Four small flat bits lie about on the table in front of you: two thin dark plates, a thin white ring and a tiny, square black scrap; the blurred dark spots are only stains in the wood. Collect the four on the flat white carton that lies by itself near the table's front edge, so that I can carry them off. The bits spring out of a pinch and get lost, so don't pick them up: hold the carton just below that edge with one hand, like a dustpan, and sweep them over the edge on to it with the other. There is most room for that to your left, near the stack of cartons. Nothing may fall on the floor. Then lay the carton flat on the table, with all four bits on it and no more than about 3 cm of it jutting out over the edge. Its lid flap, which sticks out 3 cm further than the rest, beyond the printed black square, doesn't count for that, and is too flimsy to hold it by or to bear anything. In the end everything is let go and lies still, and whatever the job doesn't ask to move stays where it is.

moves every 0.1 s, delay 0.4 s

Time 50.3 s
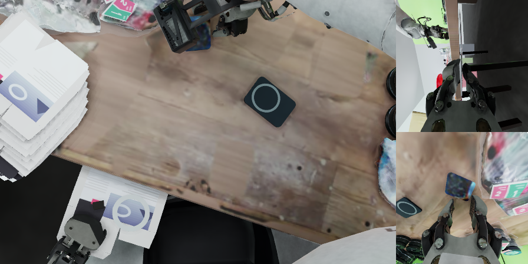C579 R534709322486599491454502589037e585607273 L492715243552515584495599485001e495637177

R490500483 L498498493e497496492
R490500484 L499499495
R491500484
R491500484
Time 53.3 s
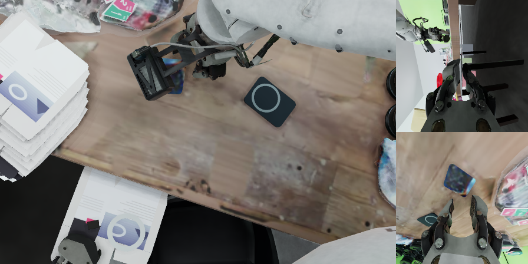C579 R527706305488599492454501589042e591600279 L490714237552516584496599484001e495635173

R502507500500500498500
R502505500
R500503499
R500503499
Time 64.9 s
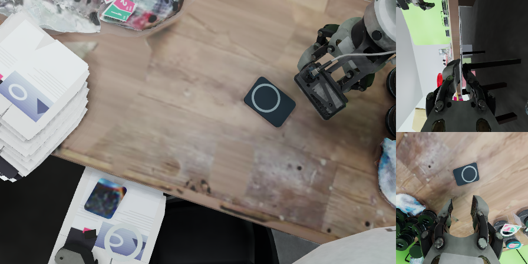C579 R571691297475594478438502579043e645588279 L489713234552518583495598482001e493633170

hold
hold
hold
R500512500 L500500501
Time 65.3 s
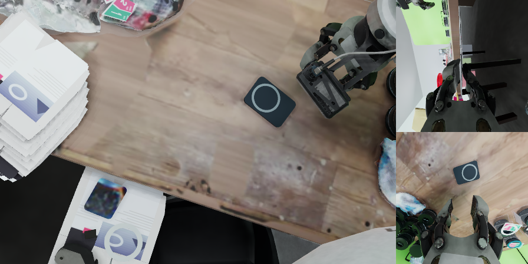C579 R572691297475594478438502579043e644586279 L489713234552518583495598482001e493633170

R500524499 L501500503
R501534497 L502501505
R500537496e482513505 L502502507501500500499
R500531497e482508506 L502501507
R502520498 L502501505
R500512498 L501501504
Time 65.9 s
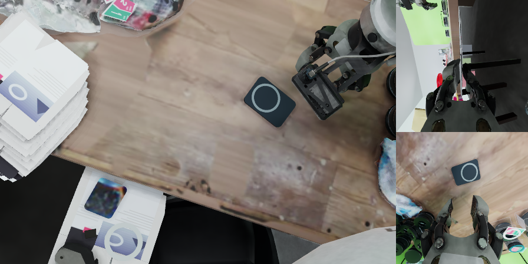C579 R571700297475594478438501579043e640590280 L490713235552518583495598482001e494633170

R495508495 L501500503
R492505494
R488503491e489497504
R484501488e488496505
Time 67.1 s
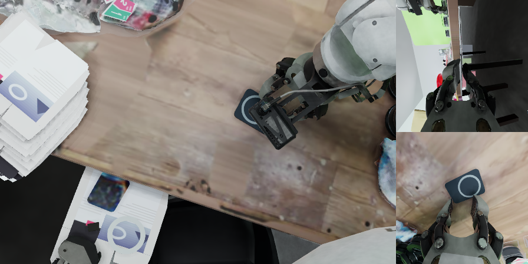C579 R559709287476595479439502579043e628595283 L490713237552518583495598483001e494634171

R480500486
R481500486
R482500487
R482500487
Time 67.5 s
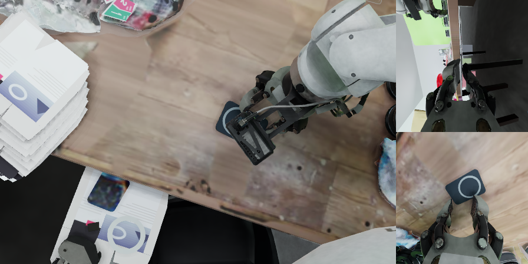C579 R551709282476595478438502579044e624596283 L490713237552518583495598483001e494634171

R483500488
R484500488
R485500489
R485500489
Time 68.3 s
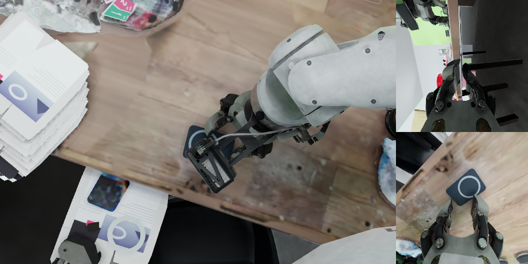C579 R539709273475594478438502579044e616599283 L490713237552518583495598483001e494634171

R488501491
R488501491
R488501491
R488501492
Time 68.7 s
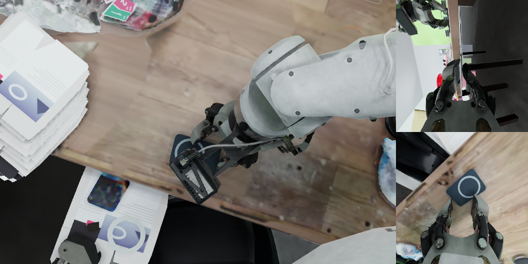C579 R534709270475594478438502579044e612601282 L490713237553518583495598483001e494634171

R488501492
R488501491
R488501491
R489501491
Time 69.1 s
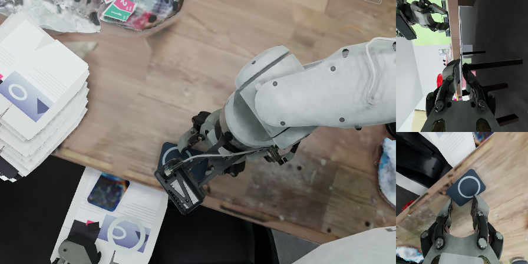C579 R529709267475594478438502579044e608602282 L490713237553518583495598483001e494634171

R489501491
R488501491
R488501491
R488501491
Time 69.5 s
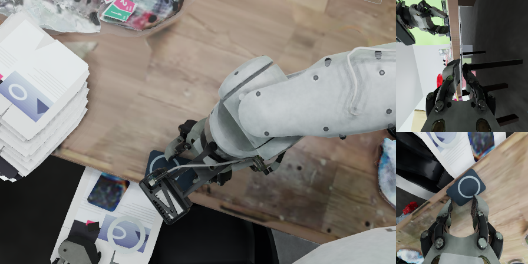C579 R525709263475594478438502579044e604604281 L490713237553518583495598483001e494634171

R488501491
R488501491
R488500491
R488500492
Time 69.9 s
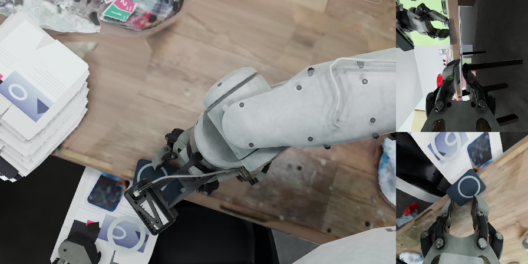C579 R520709260475594478438502579044e600605279 L490713237553518583495598483001e494634171

R488500491
R488500491
R488500491e495510494
R488500492e495512493
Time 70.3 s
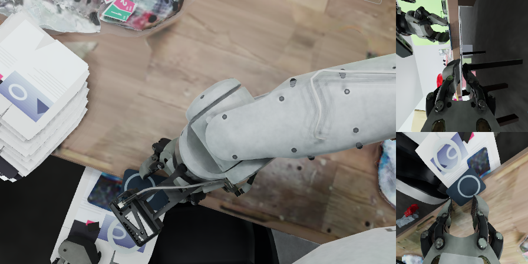C579 R516709256476594478438502578044e597607278 L490713237553518583495598483001e494634171

R488500491
R489500491
R494494495
R497487499
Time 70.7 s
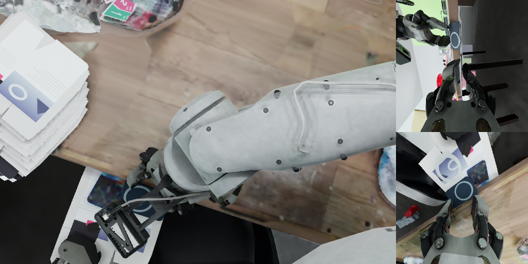C579 R511709253476595478438502579044e594609276 L490713237553518583495598483001e494634171

R508479507
R517475513e526491511
R517481513e524493509
R515486510
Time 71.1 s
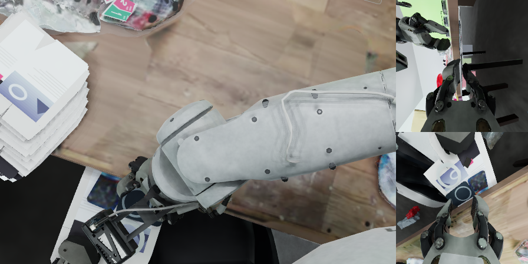C579 R509706250476594478438503578044e594609276 L490713237553518583494598483001e494634171

R515489510
R515490512
R512492509
R509493507
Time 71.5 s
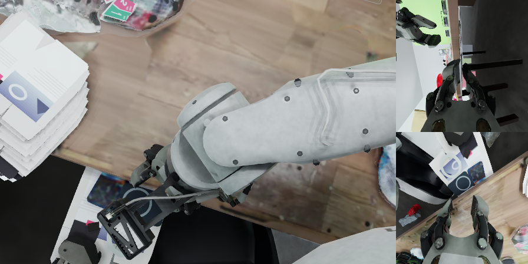C579 R515699254475594478438502578044e600606279 L490713237553518583494598483001e494634171

R507495505
R506495504
R506496504
R505496504
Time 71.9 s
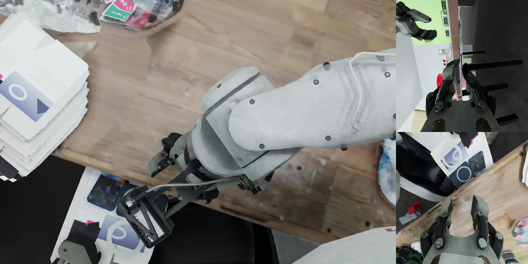C579 R520696258476594478438502579044e605604281 L490713237553518583494598483001e494634171

R505496504
R505496503
R503497502
hold
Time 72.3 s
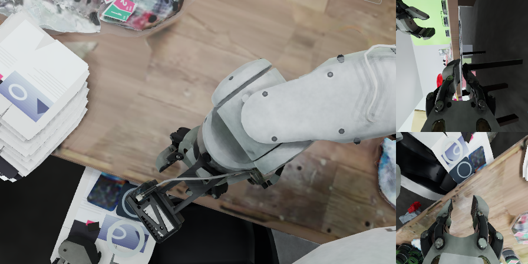C579 R522695259476594478438502579044e608602282 L490713237553518583494598483001e494634171

hold
hold
hold
hold
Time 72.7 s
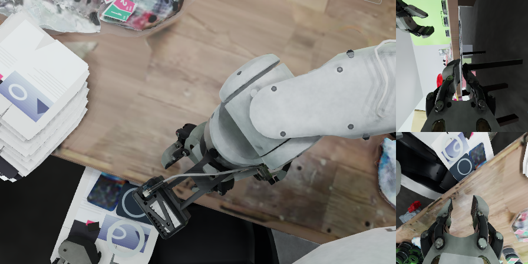C579 R523694260476594478438502579044e610601282 L490713237553518583494598483001e494634171

R505498505501501500490 L499500498
R511495510501503499490 L498499495
R519491517501505498493 L497498492
R525488521501507498500 L496498489
R525488522502507498500 L497498490
R525488521502507498500 L496498491499499501499
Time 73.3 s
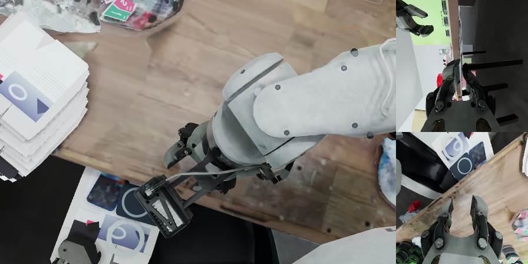C579 R525693262476595479440502580036e612600283 L490713236552517583495598483001e494634171

R525488521501507498500 L497497491
R527488523501508498500 L497497491
R527487524502508498500 L497492493e494492489
R527487523502507498500 L499488495502500499499e493491488
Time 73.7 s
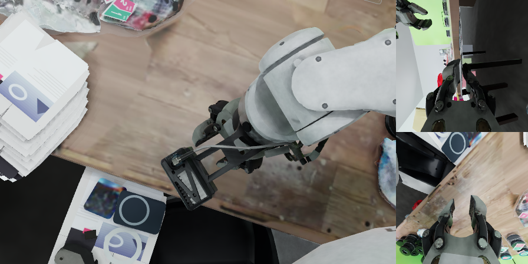C579 R535688270476596483447502585034e621595284 L489712233552518583494598483001e494633169

R527487523501507498500 L501487495503501499499
R527487523501508497500 L502486498503501499499
R527487524502508497500 L501484501504501499499
R524488521502507498500 L502485501503501499499e495492490
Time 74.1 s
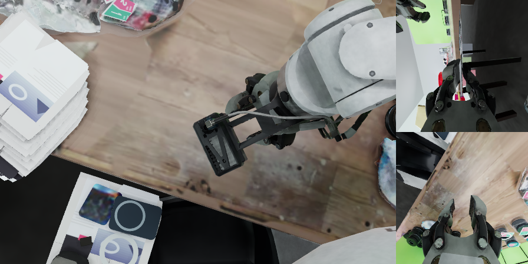C579 R547683280478597487458502591034e632590283 L488708231552516584495599484001e494630166

R520491516501505499500 L508493511502501499499
R516493513501504499500 L513498522
R508496507 L517501531502500499499e499504505
R502498503 L516501534503500499499e495505507
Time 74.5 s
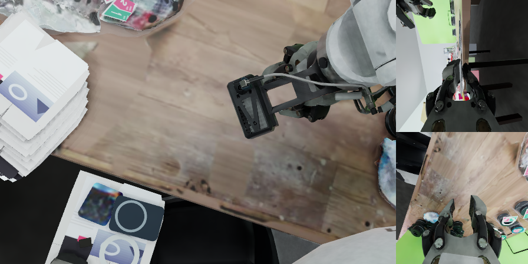C579 R556679288480597491467502594034e638586282 L488703231552512585496599489001e493629164

L515502522
L513501524
L513502525501500500499
L511500524e500506509
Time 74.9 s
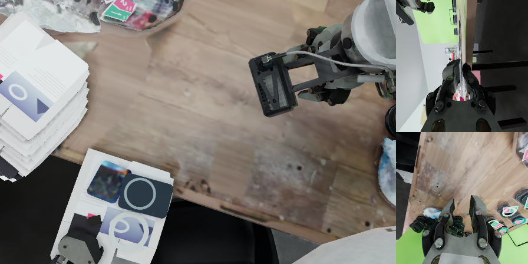C579 R559677292480598492470502595034e642584281 L493703242552510585497600491001e494629165

L509501519502500499499e497505507
L509502514
L507502513
L505502509
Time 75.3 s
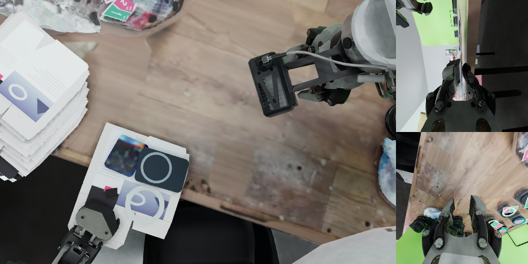C579 R559677292480598492470502595034e642584281 L498704253552508585497600492001e494632169

L504504507
L503505505
L503505504
L503506504
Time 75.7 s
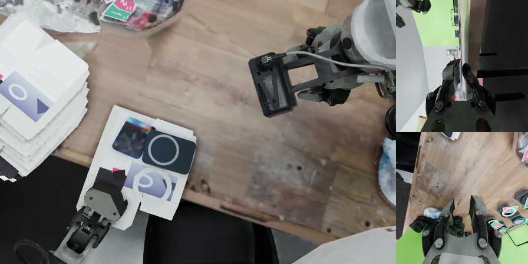C579 R559677292480598492470502595034e642584281 L500704257552507585498600493001e494634171

L502504502
L502504501
L501507500
L501506500
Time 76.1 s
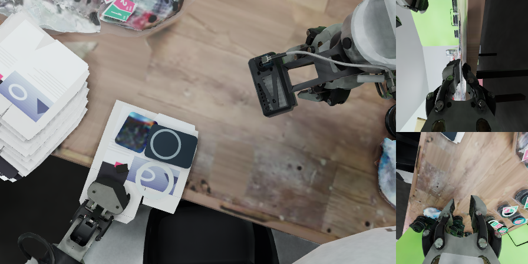C579 R559677292480598492470502595034e642584281 L501706259552507585498600493001e494635173

L501503499
L501502498
L501502498
L501502498
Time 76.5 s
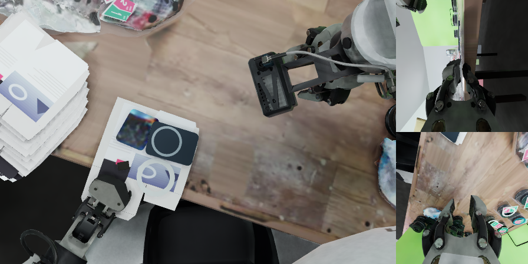C579 R559677292480598492470502595034e642584281 L501708260552506585498600494001e494636175

L501502498
L501502499
L501502499
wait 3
L500500499500500500521
L500500499501500500521
L499498501501500500515
L498498503
L499498502
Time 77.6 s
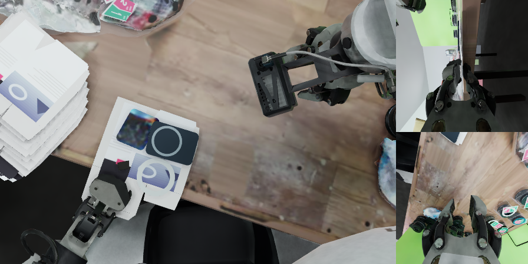C579 R559677292480598492470502595034e642584281 L501709259553507585498600493006e494636175

hold
hold
L495499493500499500505
L490500486500500500505
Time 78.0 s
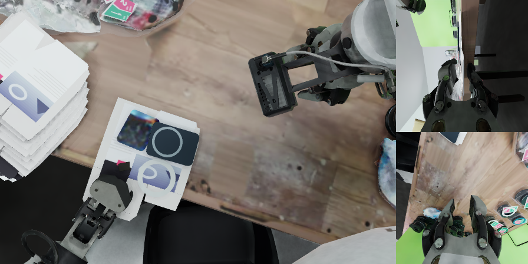C579 R559677292480598492470502595034e642584281 L501708259553507585498600493021e494636175

L484501475
L481502470
L483502477498498501500
L484499484499497501500e500496494
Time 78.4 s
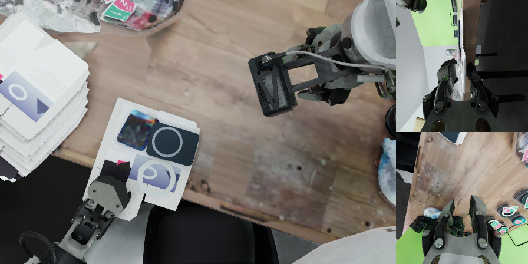C579 R559677292480598492470502595034e642584281 L499708257552506585498600494025e494636175

L487496483
L487497482
L489498485
L492499489
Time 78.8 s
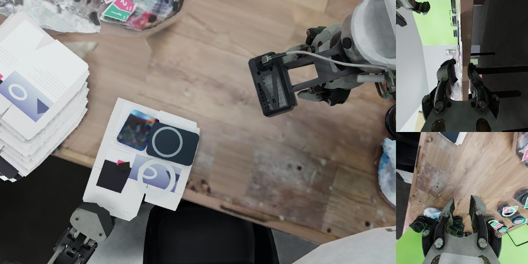C579 R559677292480598492470502595034e642584281 L494708248553507585498600493025e495635174

L491495488
L490489486
L494493489
L499498494
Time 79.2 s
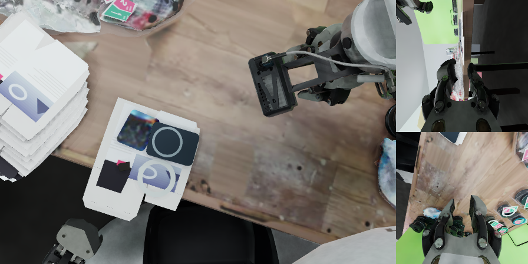C579 R559677292480598492470502595034e642584281 L490706242552508585498600493025e493634171

L501500499
hold
hold
hold
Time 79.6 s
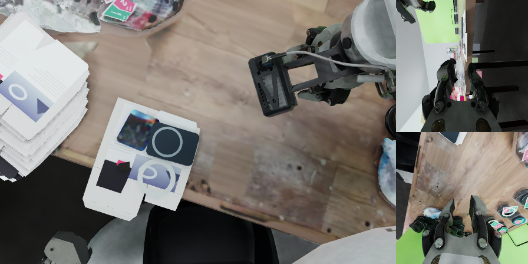C579 R559677292480598492470502595034e642584281 L487704238552508585497600493025e491632168

hold
hold
hold
hold
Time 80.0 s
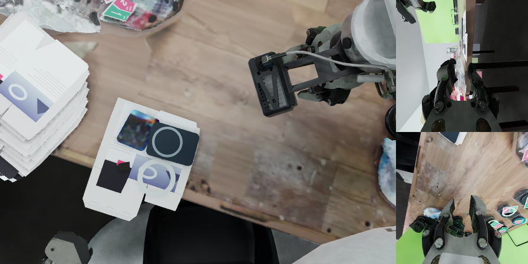C579 R559677292480598492470502595034e642584281 L488704238552508585497600493025e491632168

hold
hold
hold
hold
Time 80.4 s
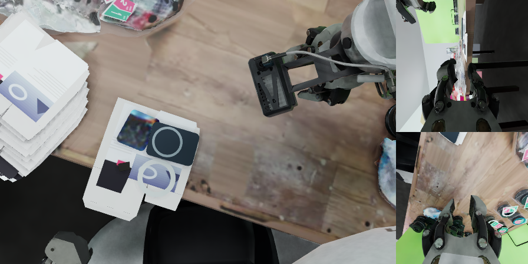C579 R559677292480598492470502595034e642584281 L488704238552508585497600493025e491632168

hold
hold
hold
hold
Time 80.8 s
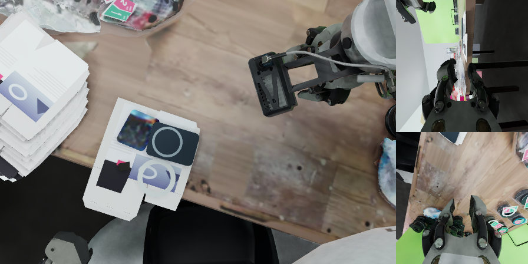C579 R559677292480598492470502595034e642584281 L488704238552508585497600493025e491632168

done
